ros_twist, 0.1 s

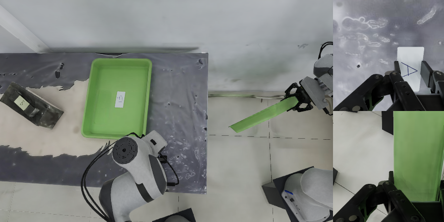R 379 -382 -169, -5 64 -77, 99 15 6, 50. L 314 270 60, -3 -3 -100, 36 93 -3, 35. Camera 210 134 999, 28 2 -96, -32 -94 -12

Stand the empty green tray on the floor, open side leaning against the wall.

right_twist: {linear: {x: -0.023, y: -0.044, z: -0.089}, angular: {x: -0.24, y: 0.28, z: -0.05}}
right_gripper: {position: 0.009}
left_twist: {linear: {x: -0.016, y: 0.019, z: -0.051}, angular: {x: 0.00, y: 0.00, z: 0.00}}
left_gripper: {position: 0.000}
